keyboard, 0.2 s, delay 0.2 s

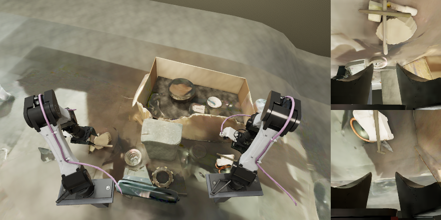R 418 982 412, -10 99 6, 36 -2 93, 51. L -405 1010 480, 13 99 11, 14 -12 98, 49. Camera 1133, 0 83 56, 100 0 0

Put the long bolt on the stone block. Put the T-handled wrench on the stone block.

R> a1 f13 s1 x1 L> r1 x1
